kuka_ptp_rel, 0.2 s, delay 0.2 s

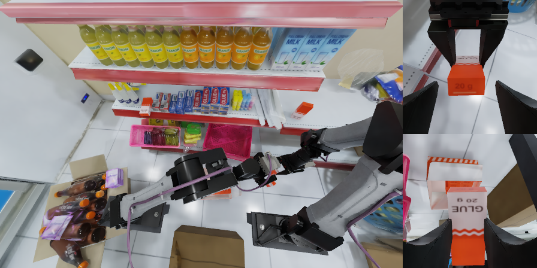R joints -23 128 55 -33 -7 48, 227 -314 306, -20 21 -96, -94 -33 12, 36. L joints -66 150 71 64 6 -6, 214 -267 339, 29 -92 -26, -94 -33 13, 72. Camera 58 4 976, 45 8 -89, 10 -99 -4

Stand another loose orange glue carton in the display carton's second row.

R: GRIP(29.4)
L: PTP_REL {A1 0.08, A2 -0.09, A3 -0.03, A4 -0.28, A5 0.15, A6 -0.22}
L: GRIP(54.2)
